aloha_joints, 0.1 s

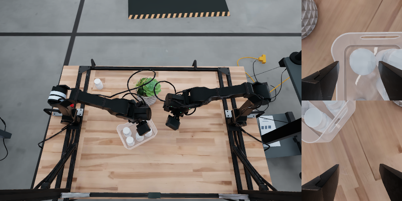R joints 1 97 76 -50 -1 24, -9 -85 138, -2 36 -93, 92 -36 -16, 47. L joints -5 105 76 -44 -10 -33, -13 66 102, 18 -33 -93, -88 -47 0, 46. Camera -339 25 1046, 42 -1 -91, 1 -100 1
[-0.080, 1.829, 1.320, -0.774, -0.182, -0.577, 0.58, 0.019, 1.701, 1.334, -0.874, -0.021, 0.411, 0.59]

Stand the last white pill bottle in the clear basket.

[-0.069, 1.786, 1.292, -0.799, -0.183, -0.582, 0.57, 0.019, 1.701, 1.334, -0.874, -0.021, 0.411, 0.58]
